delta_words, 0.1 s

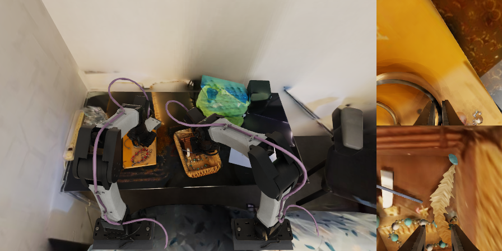R 70 834 383, -1 99 12, 98 -1 19, 21. L -170 852 421, 5 100 3, 86 -3 -50, 5. Camera 893, 1 86 52, 100 -1 0

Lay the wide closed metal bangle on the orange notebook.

R right 0 close 1 L right 2 up 19 away 13 tipaway 4 cw 15 tipright 2 close 5
